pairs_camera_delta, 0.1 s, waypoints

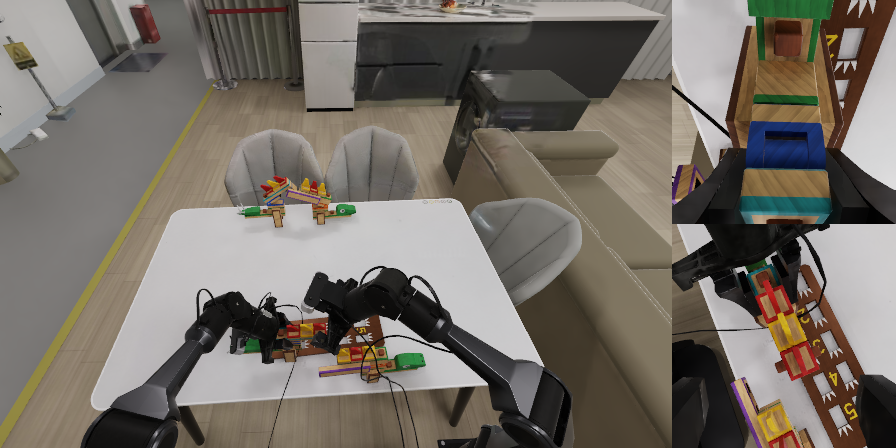R -23 209 656, -49 46 74, 32 -69 64, 79. L -123 288 774, 47 52 72, -8 -78 62, 31. Camera 907, 0 -69 -72

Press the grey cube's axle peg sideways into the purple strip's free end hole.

R: position x=+15 y=+42 z=+36 rotation rx=+2.8 ry=-3.4 rz=-18.1 grip=+1 | L: position x=+18 y=+26 z=-11 rotation rx=-3.9 ry=+1.8 rz=-1.9 grip=-31
